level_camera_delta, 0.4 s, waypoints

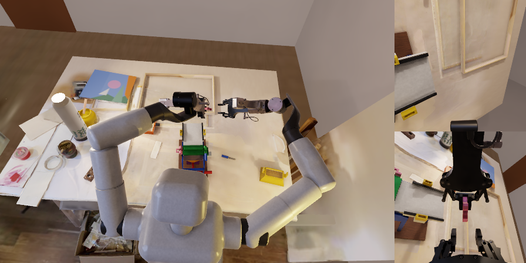R 135 851 721, -83 46 31, 1 -54 84, 31. L 56 870 734, 31 80 51, 2 -55 84, 10. Camera 1152, 2 82 57, 100 -3 0

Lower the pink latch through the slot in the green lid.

R457523516500500501501 L500500500500500500490
